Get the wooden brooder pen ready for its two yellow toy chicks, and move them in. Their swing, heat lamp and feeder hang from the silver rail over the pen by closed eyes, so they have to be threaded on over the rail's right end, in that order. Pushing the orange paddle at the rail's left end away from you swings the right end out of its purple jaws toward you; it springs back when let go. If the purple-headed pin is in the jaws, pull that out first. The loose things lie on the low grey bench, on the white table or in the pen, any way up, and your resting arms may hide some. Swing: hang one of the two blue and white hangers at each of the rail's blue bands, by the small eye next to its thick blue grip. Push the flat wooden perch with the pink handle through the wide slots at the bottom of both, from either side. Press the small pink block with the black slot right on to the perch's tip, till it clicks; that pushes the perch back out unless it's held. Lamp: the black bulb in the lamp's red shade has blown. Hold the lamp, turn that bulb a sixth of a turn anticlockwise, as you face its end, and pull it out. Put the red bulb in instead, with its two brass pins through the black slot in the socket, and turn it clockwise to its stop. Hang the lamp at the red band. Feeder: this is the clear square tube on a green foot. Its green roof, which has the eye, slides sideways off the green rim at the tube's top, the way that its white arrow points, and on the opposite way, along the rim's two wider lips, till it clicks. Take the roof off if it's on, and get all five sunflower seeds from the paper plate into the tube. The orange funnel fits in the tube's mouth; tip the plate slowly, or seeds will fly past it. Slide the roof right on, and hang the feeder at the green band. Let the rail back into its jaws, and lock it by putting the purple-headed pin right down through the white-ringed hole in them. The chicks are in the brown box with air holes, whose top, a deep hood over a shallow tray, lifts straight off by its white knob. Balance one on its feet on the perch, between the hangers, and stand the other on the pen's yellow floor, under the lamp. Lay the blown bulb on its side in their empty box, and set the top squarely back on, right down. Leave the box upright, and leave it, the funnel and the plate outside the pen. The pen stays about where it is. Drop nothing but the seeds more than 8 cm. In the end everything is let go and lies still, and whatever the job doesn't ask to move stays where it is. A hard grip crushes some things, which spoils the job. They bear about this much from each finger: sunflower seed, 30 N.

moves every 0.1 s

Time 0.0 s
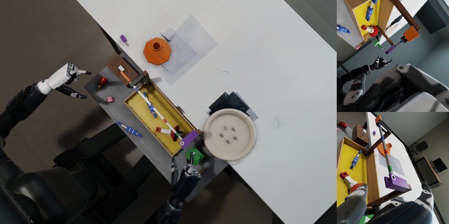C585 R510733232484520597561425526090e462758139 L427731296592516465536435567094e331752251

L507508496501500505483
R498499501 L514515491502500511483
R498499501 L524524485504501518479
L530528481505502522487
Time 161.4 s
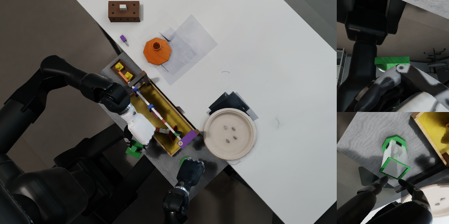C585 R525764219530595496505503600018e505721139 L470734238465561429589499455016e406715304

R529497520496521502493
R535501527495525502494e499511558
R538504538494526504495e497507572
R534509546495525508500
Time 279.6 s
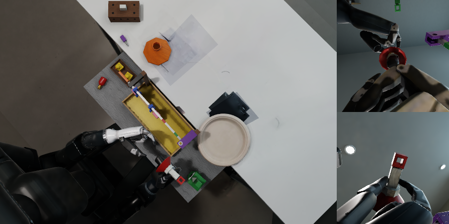C585 R503726219515405527585526546017e431764155 L483732238568472432569491572041e383761221

Re502500498 L503502495495500500500e498501501
L505501492493499500500
Re502500498 L504501493496499500500e498500501
Re502500498 L502502497e496502508
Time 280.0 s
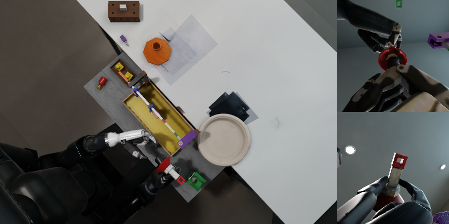C585 R503725219515405527585526546017e431764155 L485732236569467435567496574041e383761220

L503501493495500500500
Re502500498 L503502495496500500500e498501502
L505501492493499500500
L505500492494499500500
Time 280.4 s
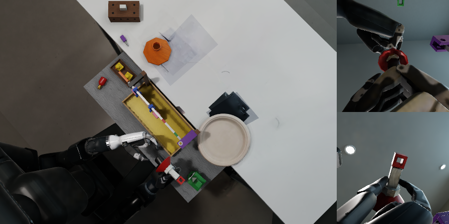C585 R503725219515405527585526546017e432764154 L486732234569463438567500574042e383761221

L505500492494499500500
L503500495496499500500e499501502
L501501498e497502506
L500502498
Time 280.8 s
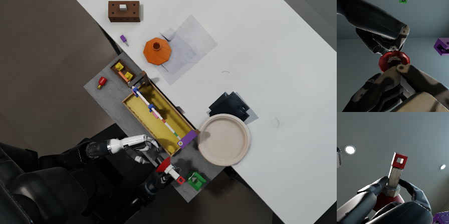C585 R503725219515405527585526546017e432764154 L487731232570459441566504575042e383761219

hold
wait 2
L506497496502501500500
Re500500501 L506497496e505501511
L510493494503501500500
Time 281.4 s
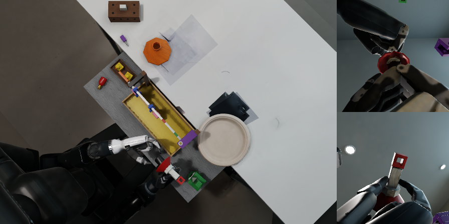C585 R503725219515405527585526546017e432764154 L489731231569460440566503575042e384761221

L511494493504501501500
L511492492503502501500
L508494494e508500509
L506495494e505500509
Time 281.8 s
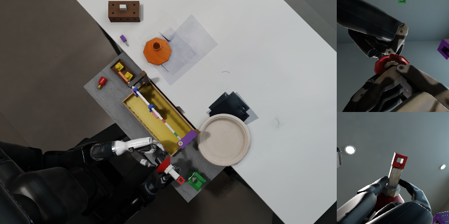C585 R503725219515405527585526546017e432764154 L492729229569463438567502574042e388761224

L503497496500500499489
L501500499500500500489
hold
hold
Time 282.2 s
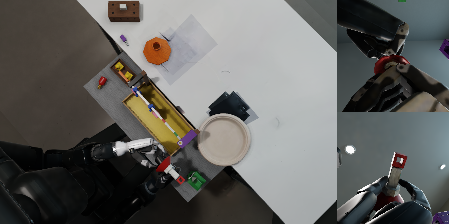C585 R503725219515405527585526546017e432764154 L493728228569463438567501574037e388761225

hold
hold
L500500499500500500466
L500500499500500500466
L500500499500500500478
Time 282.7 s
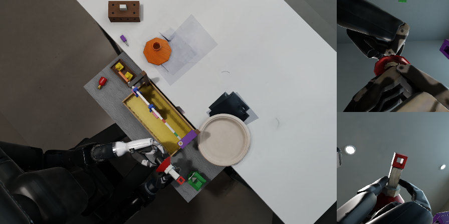C585 R503725219515405527585526546017e432764154 L493728229569463438567501574027e388761225

L500500499500500500478
L500500499500500500478
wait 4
Re500500501 Le499501506
Re500500501 Le499502511
Re500500500 Le499502514
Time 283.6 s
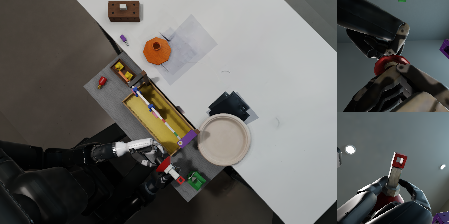C585 R503725219515405527585526546017e432764154 L493728228570463439567501575027e388761226

L499500501496502504490
L500500500496502504490
L500499501497500502490
Le499500501
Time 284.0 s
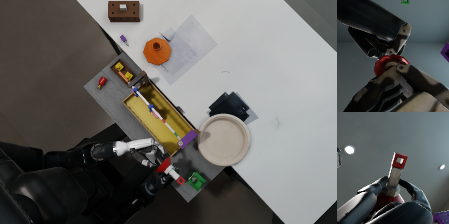C585 R503726218516405527585527545017e432764154 L493729228569464437568506573027e389761223

Le498502510
Le497503514
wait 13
L500499500e499501506
L500498500500500499490e498504524
Le497506543
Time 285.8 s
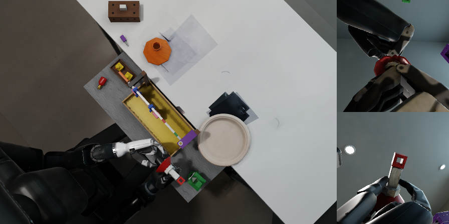C585 R503726218515405527585527545017e432764154 L493729228570462440568508573027e389761225

L500501499503501501490e498505543
Le500503532
L500500499505501501490
hold
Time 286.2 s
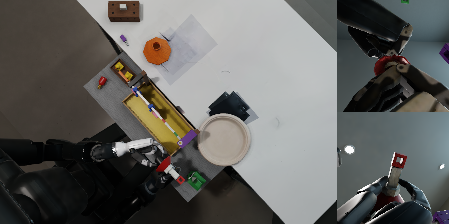C585 R503726219516405527585527545017e432764154 L493729228571462440567508574027e388762236

Le501500494
L500498500503501500490e500500481
L500498500e500500471
Le499500471
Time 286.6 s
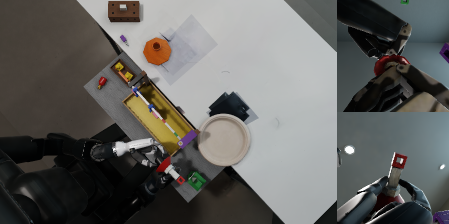C585 R503726219516405527585527545017e432764154 L493729229570464439568506573027e389762242

Le502499513
Le502498518
Le502498515
Le501499508
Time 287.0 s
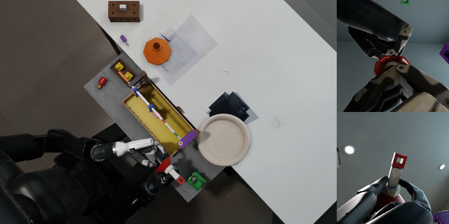C585 R503726218516405527585527545017e432764154 L493729228570464439568507573027e389761245

hold
hold
hold
hold
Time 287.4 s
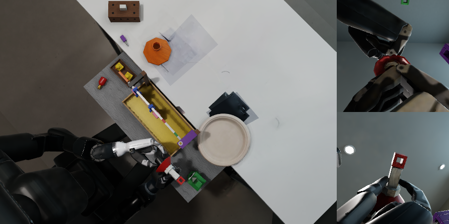C585 R503726218516405527585527545017e432764154 L493729228570464439567507573027e389761246

hold
hold
hold
L500501500495502504490
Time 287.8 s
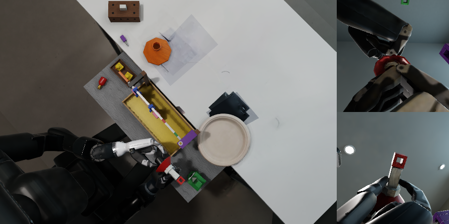C585 R503726219516405527585527545017e432764154 L493729228571463440568510573027e390760249

L500501500491503508490
L501500500493504510490e521480556
L501498500492505510490e521480544
L501497500492505510490
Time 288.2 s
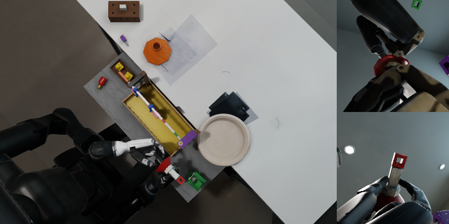C585 R503726218516405527585527545017e432764154 L493729228573464442568532566027e397754265

L501496502491504510490
L501497502490504510490e514486519
L501498502490504510490
L501498501490503510490
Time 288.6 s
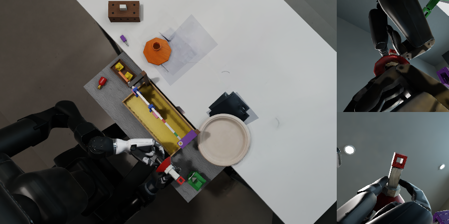C585 R503726219516405527585527545017e432764154 L493729228575466444565553555027e401750272

L501497501489503510490e512487514
L502498501490503510490e512485518
L502499502493503508490
L502498502492503508490
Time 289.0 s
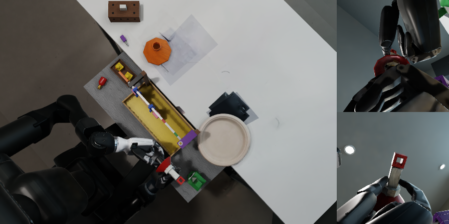C585 R503726218516405527585527545017e432764154 L493729228577468445558569542027e405745277

L501498502490503508490e509485517
L501499501490503509490e511477526
L501500501490504510490
L502498501490504511490
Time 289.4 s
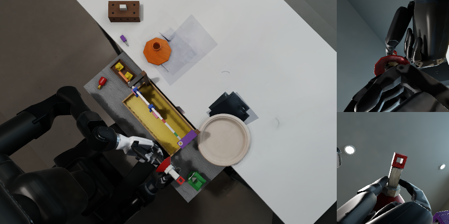C585 R503726218516405527585527546017e432764154 L493729228579470447549583526027e408739284

L502496502489503510490e509479518
L500498502492503508490e505479519
L499499503495503505490
L497500504498502501490
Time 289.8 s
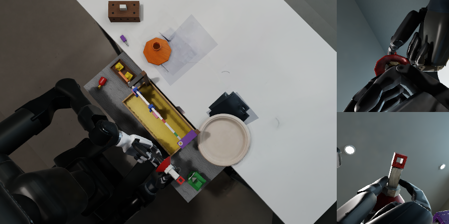C585 R503726219515405527585527546017e432764154 L492729229580473447540590515027e409733289

L495500503501500498490e496488514
L496501502e498488512
L498501501
hold
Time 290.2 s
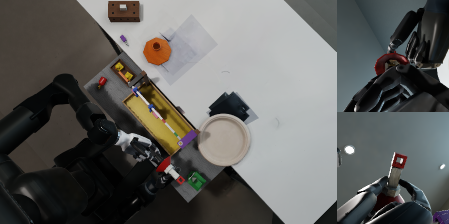C585 R503726219516405527585527546017e432764154 L491730230580473447540590516027e408730292

hold
hold
L494501505
L488503511
L484505513502501498490e482488520
